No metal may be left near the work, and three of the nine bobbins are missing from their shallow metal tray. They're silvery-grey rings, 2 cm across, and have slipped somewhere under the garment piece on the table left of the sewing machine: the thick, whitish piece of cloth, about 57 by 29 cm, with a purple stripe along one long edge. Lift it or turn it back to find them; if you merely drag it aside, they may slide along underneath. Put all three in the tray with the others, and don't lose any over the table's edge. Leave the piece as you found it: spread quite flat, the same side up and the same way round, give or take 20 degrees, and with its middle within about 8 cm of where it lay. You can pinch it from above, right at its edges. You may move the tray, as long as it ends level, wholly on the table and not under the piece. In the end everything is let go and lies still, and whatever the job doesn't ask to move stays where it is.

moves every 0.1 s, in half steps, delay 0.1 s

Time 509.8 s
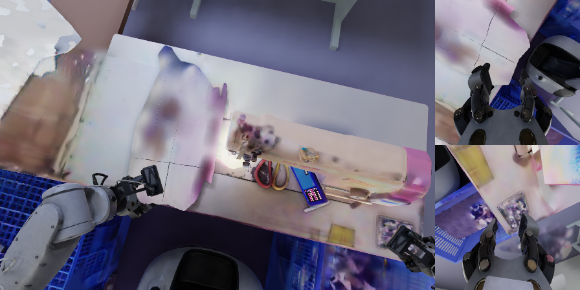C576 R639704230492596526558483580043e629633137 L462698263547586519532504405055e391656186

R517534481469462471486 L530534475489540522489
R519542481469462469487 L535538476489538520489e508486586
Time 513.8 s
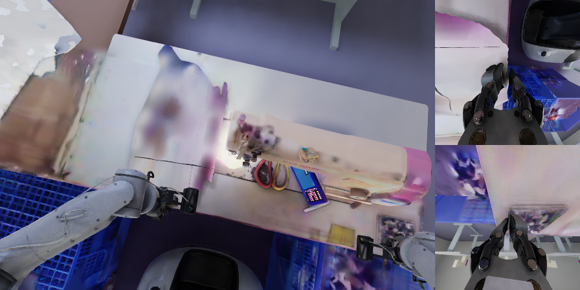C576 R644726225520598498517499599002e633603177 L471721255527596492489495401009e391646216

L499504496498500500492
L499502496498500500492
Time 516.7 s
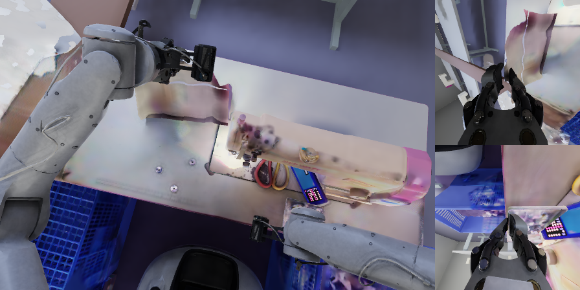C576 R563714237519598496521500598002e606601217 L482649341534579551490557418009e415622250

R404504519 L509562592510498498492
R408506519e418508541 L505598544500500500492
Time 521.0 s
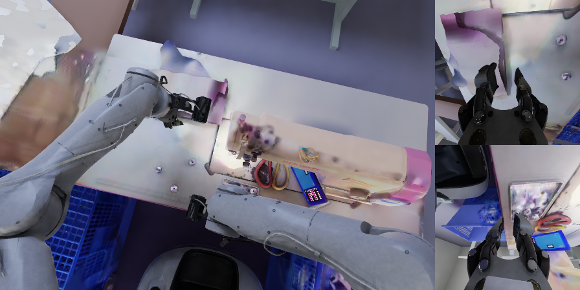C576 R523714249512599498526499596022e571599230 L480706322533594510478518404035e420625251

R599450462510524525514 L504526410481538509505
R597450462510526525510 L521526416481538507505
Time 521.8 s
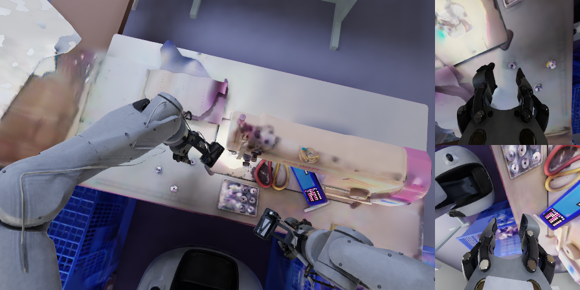C576 R554697237482598511553500585049e618586199 L489718294530594481445501416042e428615255

Re509508493 L494502499
hold
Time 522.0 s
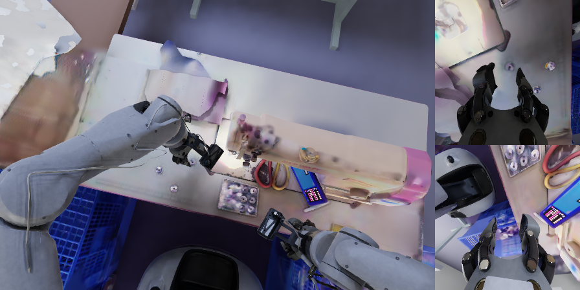C576 R555696236482598511554500584049e619586197 L489718293530594481445500416042e429614256

hold
hold
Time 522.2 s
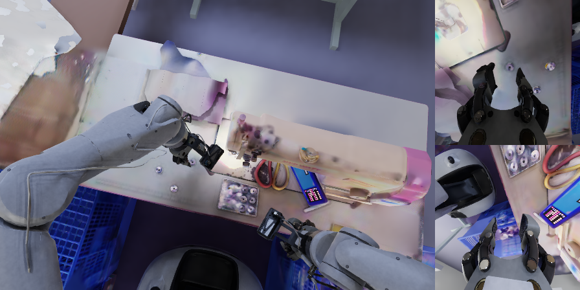C576 R555696236482598511554501584049e620587197 L489718293530594481445500416042e429614256

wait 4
L495516495
L490532489
L490542485
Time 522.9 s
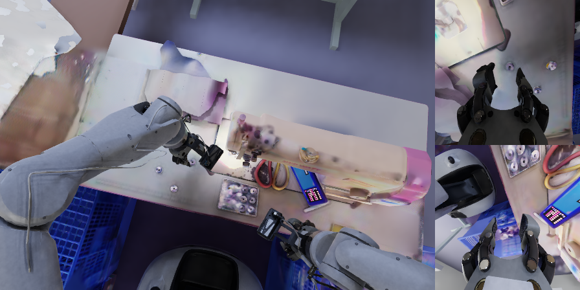C576 R555696236482598511554501584049e620587197 L489720293529594482445501417042e429614256

L493538491e519508503
L497522496500498500468e519498505
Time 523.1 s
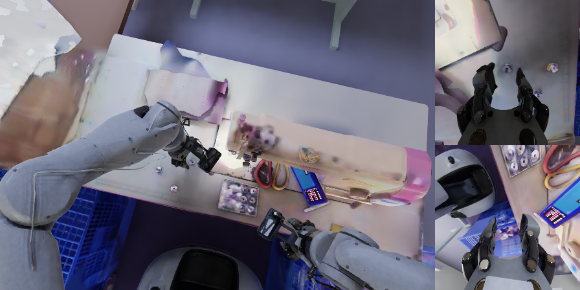C576 R555696236482598511554501584049e620587197 L488724292530594481445501416042e429616256

L496508499500500502468
L498500502500500502479
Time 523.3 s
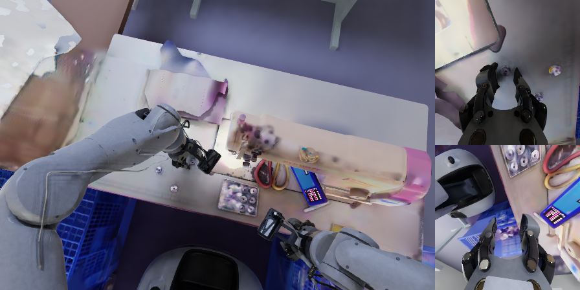C576 R555696236482598511554501584049e620587197 L487726291529594481445501416024e431616256

L500500500500500500492
L498498500500500500492
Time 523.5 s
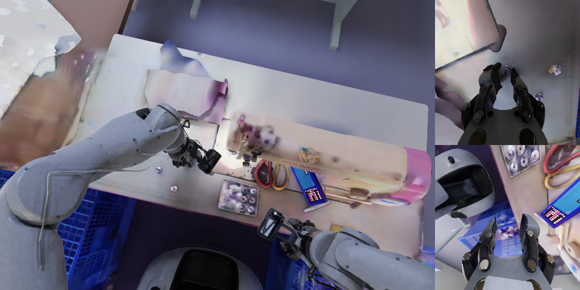C576 R555696236482598511554501584049e620587197 L488726292529594482445501416018e431616256

L498500500500500500492
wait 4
R519500493 L500478500
R536502486 L500456500
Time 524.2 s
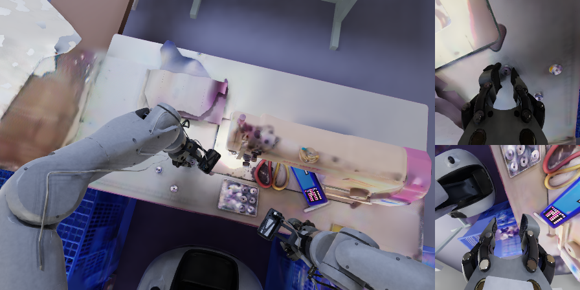C576 R555696236482598511554500584049e620587196 L487725291529594481445500416018e431615256

R557500479 L519442481500494500490
R569498475 L538440458500490500490
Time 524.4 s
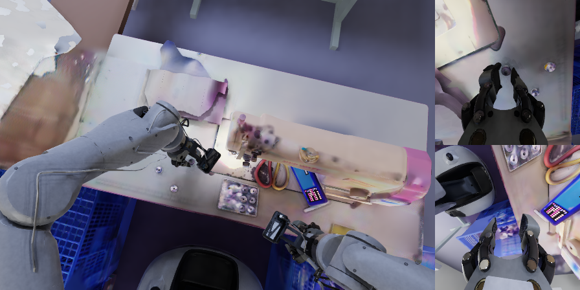C576 R560697234482598511553500585049e623587191 L487721291529594482446500416018e429612256

R562498480 L560460430500486498490e493450497
R550498486 L570482416502482498490e504464499
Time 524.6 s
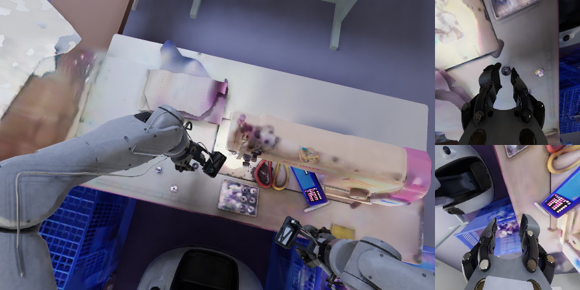C576 R567697232482598511553500585049e627588184 L492716286530594483451500413018e427607255

R527498494 L572496405498484502490
R508498499 L581496410498484500490
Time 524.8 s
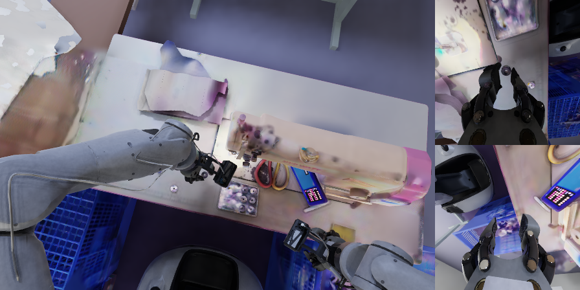C576 R571697230482598511554501584049e629589179 L499715277531594486458501409018e428604255

Re505508493 L593494422498482498490
L595496424498482500490
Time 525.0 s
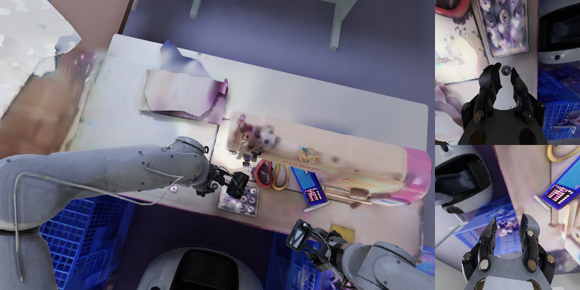C576 R572697230482598511554500584049e629590178 L508715269532594489465501406018e432604256

L570524442498488500490e535544507
L546550456498496500490e527560504
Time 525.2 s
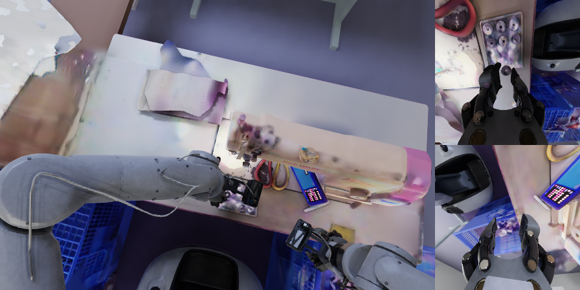C576 R571696230482598511554500584049e630590178 L517715263533594491471501404018e436606257

L519554481
L509542491
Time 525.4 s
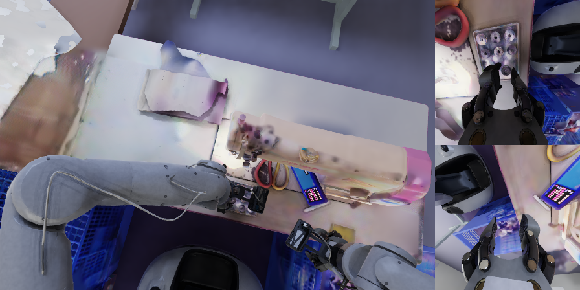C576 R571696230482598511554500584049e630590178 L520720260532594491473500404018e438611257

L502524500
L500510498
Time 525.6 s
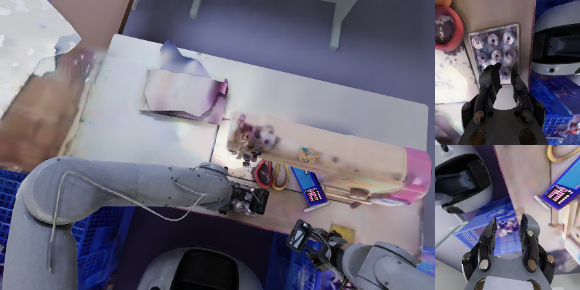C576 R571696230482598511554501584049e630590178 L521724260533594491473500404018e440613257

hold
hold
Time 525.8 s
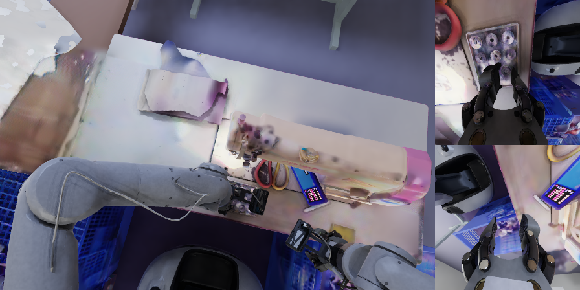C576 R571696230482598511554500584049e630590178 L521724260532594491473500404018e440614257

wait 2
L500500498500500498514
L500500498500500498511
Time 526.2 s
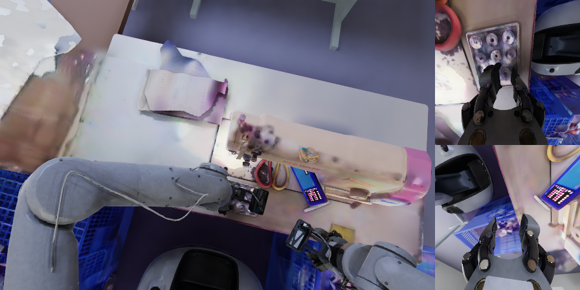C576 R571696230482598511554500584049e630590178 L521724260533594491473500404019e440614257

L498500498500500500508
L500498498
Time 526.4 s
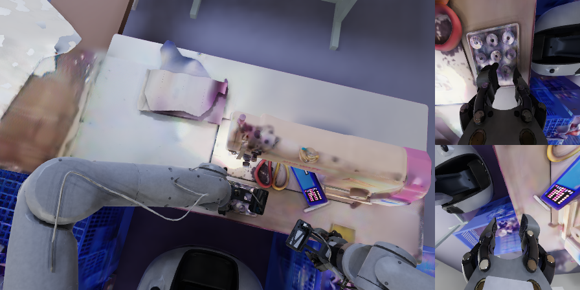C576 R571696230482598511554500584049e630590178 L521724260533594491473500404028e440614257

L498476500
L498454502
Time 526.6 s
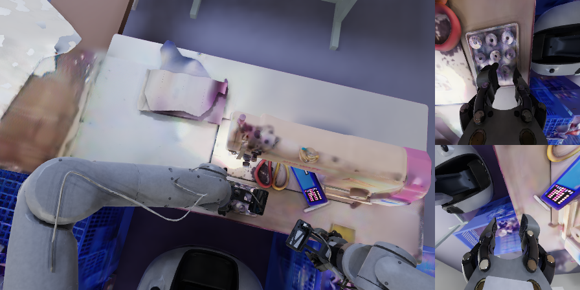C576 R571696230482598511554500584049e630590178 L520724259533594490473500404028e439613257

L469448521
L434454533500498500500
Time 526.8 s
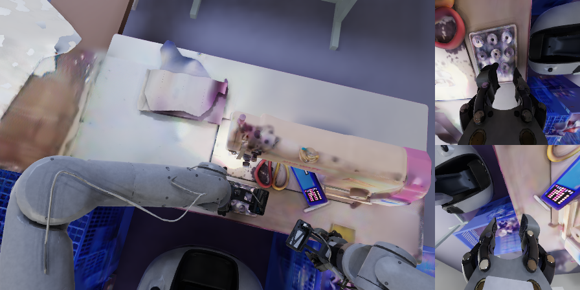C576 R571696230482598511554500584049e630590178 L519719259533594490473499404028e437611257

L402474548502494500506e408486480
L393490552502496500506e403500473
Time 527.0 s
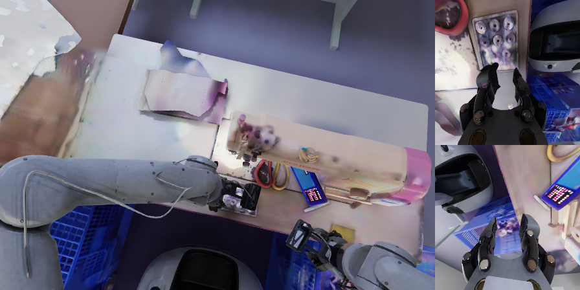C576 R571696230482598511554500584049e630590178 L511715263533594491473500404029e430608256

L389500550500494498507
L390502550
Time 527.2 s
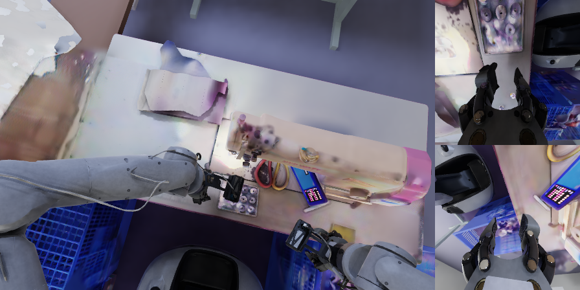C576 R571696230482598511554500584049e630591178 L500715268533594491474500403034e420608253

L383502555500496500506
L385500557500494500500
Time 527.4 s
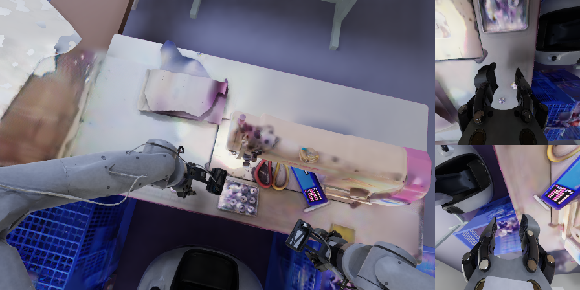C576 R571696230482598511554500584049e630591178 L489715273534594491475500403037e413607250

L391506554502494500505e444514464
L397514551e453520469
